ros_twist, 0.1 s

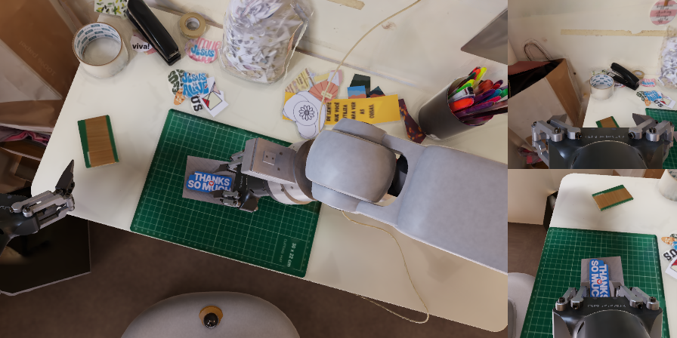R 416 -6 19, 9 50 -86, 98 -19 0, 31. L 431 231 157, 82 -9 -56, -13 -99 -3, 102. Camera 303 2 700, 20 -11 -97, -2 -99 11

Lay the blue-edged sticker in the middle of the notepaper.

right_twist: {linear: {x: -0.003, y: 0.006, z: 0.005}, angular: {x: 0.08, y: 0.04, z: 0.03}}
right_gripper: {position: 0.046}
left_twist: {linear: {x: 0.000, y: 0.000, z: 0.000}, angular: {x: 0.00, y: 0.00, z: 0.00}}
left_gripper: {position: 0.102}
